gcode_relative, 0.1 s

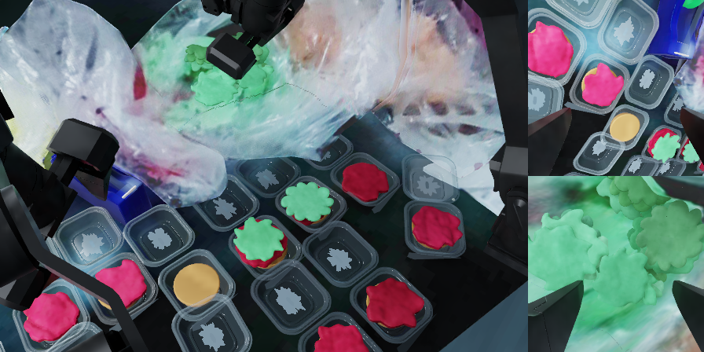R 472 -300 104, 33 -7 -94, 11 -99 11, 69. L 387 94 151, 9 -27 -96, 24 -93 29, 86. Camera 26 210 635, 40 -48 -78, -78 -62 -1

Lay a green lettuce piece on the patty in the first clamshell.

T1 G91 G1 X0.0 Y0.0 Z0.0 A-0.2 B0.1 C0.4 S69.8
T2 G91 G1 X0.0 Y0.0 Z0.0 A0.0 B0.0 C0.0 S86.0
